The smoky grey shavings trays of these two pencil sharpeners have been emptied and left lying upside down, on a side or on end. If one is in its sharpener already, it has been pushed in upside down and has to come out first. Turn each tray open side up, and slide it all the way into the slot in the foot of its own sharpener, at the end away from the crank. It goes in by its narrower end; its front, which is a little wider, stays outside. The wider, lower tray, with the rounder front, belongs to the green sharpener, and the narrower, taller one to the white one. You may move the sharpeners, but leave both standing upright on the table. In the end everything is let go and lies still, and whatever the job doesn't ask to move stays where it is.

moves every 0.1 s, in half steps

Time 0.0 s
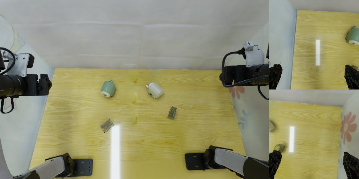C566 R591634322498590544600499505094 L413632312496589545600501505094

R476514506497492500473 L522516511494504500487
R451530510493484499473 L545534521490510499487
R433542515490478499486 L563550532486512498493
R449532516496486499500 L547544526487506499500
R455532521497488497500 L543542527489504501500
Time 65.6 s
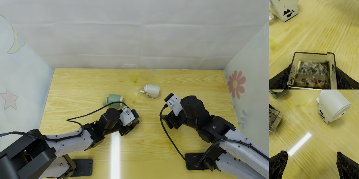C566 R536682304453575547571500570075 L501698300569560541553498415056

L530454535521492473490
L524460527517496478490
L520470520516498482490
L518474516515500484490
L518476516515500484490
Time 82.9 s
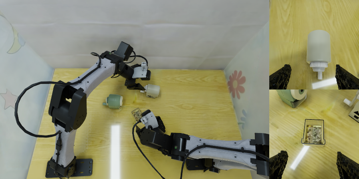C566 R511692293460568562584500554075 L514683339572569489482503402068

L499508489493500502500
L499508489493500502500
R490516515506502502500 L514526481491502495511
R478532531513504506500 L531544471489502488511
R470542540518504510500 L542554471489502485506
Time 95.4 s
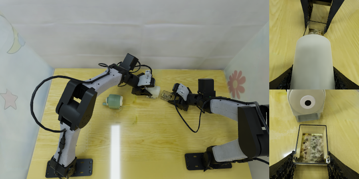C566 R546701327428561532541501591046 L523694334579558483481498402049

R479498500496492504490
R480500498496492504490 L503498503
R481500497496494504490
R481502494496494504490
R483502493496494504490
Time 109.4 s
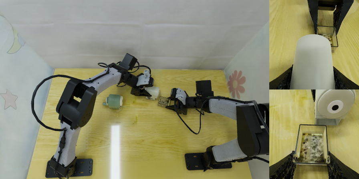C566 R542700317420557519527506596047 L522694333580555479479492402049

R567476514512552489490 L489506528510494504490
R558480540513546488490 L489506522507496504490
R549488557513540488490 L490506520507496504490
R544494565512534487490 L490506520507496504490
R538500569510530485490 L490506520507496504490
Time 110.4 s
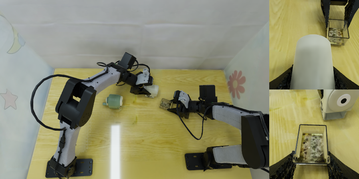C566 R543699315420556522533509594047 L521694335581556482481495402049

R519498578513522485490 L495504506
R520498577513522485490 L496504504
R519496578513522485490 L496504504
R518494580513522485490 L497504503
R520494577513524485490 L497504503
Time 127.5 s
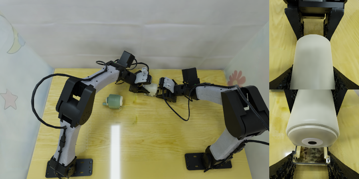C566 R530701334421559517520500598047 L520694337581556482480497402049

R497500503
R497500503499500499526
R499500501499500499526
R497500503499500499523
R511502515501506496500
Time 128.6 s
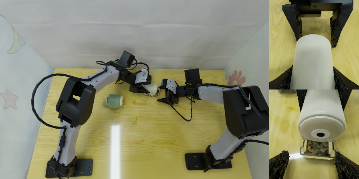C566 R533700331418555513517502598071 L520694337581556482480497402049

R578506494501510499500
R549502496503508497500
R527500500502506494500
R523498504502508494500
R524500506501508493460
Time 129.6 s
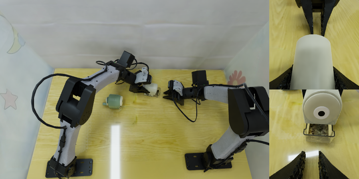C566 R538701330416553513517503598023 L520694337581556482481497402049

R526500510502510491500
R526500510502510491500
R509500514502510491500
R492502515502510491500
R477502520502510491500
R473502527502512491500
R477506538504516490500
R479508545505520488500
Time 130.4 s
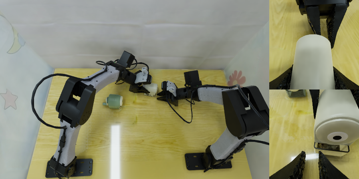C566 R529700327415552508512506599023 L520694337581556482481497402049

R478512552506522487500
R476512557508522488500
R480508552511518491500 L503500497
R486498549514514494500 L507500493
R510494541514512496540 L509500490
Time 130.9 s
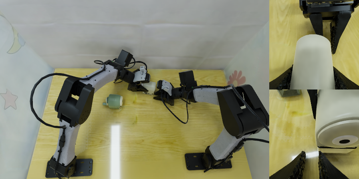C566 R526702329417555510517508598032 L518694340581557485483498402049

R529494537514510496540 L512500487
R553492534514510494528 L515498484497504497536
R575492530515512492508 L514494481497506497536
R591480522511512488500 L514494481497506497530
R596464513507510483500 L521466479498508487500
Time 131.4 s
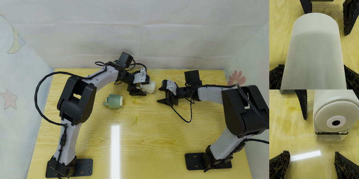C566 R533701330417555512518505598069 L516701341577563487486497401083

R594448503504508477500 L507430483501510490500
R592438502504506471500 L492412485501512496500
R595440496499506467500 L478388489503512503500
R600446487495508463500 L474360496509512502500
R583472485492508466500 L467344495510512504500
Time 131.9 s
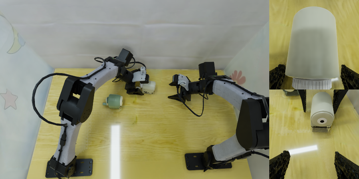C566 R544687330422561513517501598069 L512698341568572485486493401083

R563494486493508472500 L478358489508510497500
R547510489494508476500 L479346481510512495500
R542510497497510479500 L490358478508512491500
R541508505499512480500 L489350477509510492500
R540506509500512482500 L486348474511510491500
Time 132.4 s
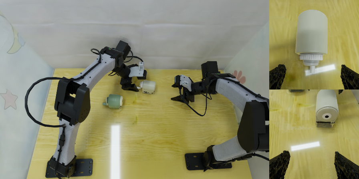C566 R546687328424564510516503599069 L505690342559579485485492401083

R540506509500512482500 L494360473511510488500
R539504510502512483500 L496362475510508485500
R539504510502512483500 L498368475510508485500
R539504510502512483500 L503378476509508484500
R539504510502512483500 L513392479510508477500
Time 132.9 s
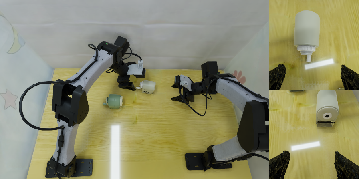C566 R546687327424564510516504599069 L502683340554583484485491402083

R539504510502512483500 L523404480510508471500
R539504510502512483500 L527414481508508470500
R535504509502510483500 L530418481509508468500
R526504507501508487500 L536420487511508467500
R514506505499504492500 L540418488511508464500
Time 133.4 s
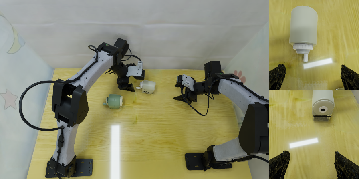C566 R550687328427567513520502598069 L501686339553583483485490402083

R512504505500504494500 L543414490512506462500
R509504505500502494500 L542412489512506462500
R509504505500502494500 L540406488511508464500
R509502505500502494500 L542396489511508464500
R509502505 L542392489511508464500
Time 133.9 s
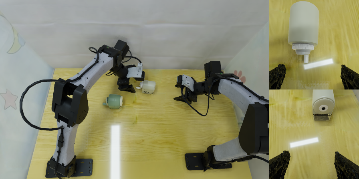C566 R550687328428568513520503598069 L502688339554583484485490402083

R507502507 L540392488511506464500
R509502508 L539392489511506464500
R509502508 L539392489511508464500
R509502508 L539394486509508465500
R509502508 L539396486509508465500
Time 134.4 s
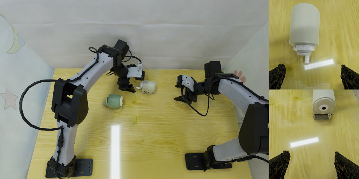C566 R550687328428568513520503598069 L502688340554583484485491402083

R509502508 L537396485509508465500
R507502507 L537394485509506465500
R504502504 L539396486509506465500
L537396485509508465500
L537396485508508467500
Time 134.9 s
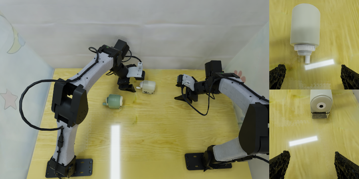C566 R551687329429569514521501598069 L502688340554582485485492402083

L537396485508508467500
L537396485508508467500
L537396485508508467500
L500500500500500500500
hold
L504494498
L514476494499502489500
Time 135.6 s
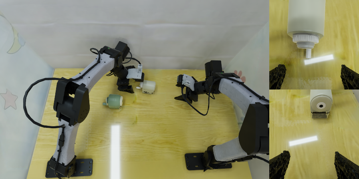C566 R551687329430570514521501598069 L500693341548586485486491401083

L519458493500502482500
L524454492500502482500
L524452492500502479500
L525450493500502479500
L526450491500504479500
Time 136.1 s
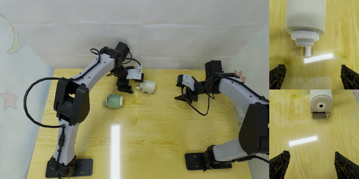C566 R551687329430570514521501598069 L499694341547587485487490401083

L527448494500504479500
L527448494500502479500
L527448494500502479500
L527448494500502479500
L528448493501504477500
L528448493501504477500
L528448493500504479500
L528448493500504479500
L528448493501504477500
L527448494501504477500
L528448493500504479500
L528448493500504479500
L528448493500504479500
L528448493501504477500
L528448493501504477500
L525450493500502479500
L525450493500502479500
L525450493500502479500
L525426493502504480500
L524402494502504480500
L522380493502502480500
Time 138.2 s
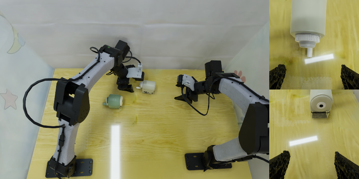C566 R551688329430570514521501598069 L500690342548587487486492401083

L518370486500502482500
L505370470497500482500
L496364462499498483500
L486356455503496481500
L482342460507492480500
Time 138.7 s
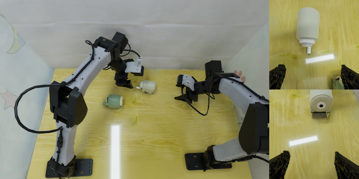C566 R551688329430570514521501598069 L498676341549587489488494401083

L490372469507494480500
L500414473503498481500
L510454477498502485500
L513464479496502486500
L514464478496502486500
L513464479496502486500
L513464479496502486500
L513464479496502486500
L513464479496502486500
L513464479496502486500
L513464479496502486500
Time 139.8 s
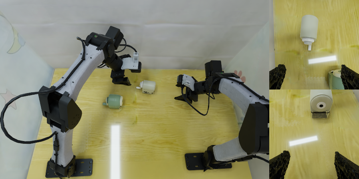C566 R551688329430570514521501598069 L496668340551586493491497400083

L513466479496504486500
L510466482498502487500
L508472485501502490500
L506476490502502491500
L505480491501502493500
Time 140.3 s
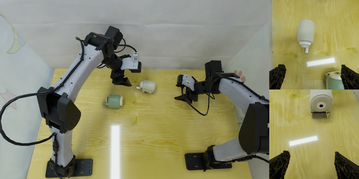C566 R551688329430570514521501598069 L497666338554584491490496401083

L507482495501502493500
L507484495502502494500
L505484497502502494500
L505484497502502494500
L505484497502502494500
L505484497502502494500
L505484497502502494500
L504484496
L503486497
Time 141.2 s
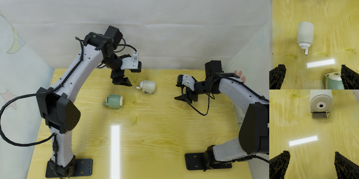C566 R551688329430570514521501598069 L497664337555583491490496401083

L501490499
hold
hold
hold
hold
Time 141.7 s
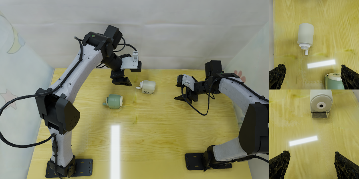C566 R551688329430570514521501598069 L497664337556583491490497401083

hold
hold
hold
hold
hold
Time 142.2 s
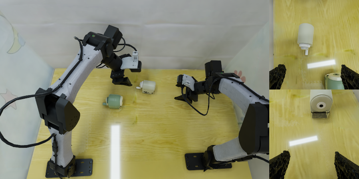C566 R551688329430570514521501598069 L497664337556583491490497401083

hold
hold
hold
hold
hold
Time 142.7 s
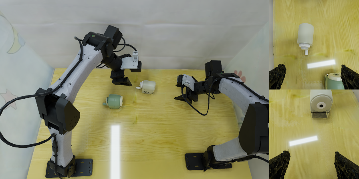C566 R551688329430570514521501598069 L497664337556583491490497401083

done
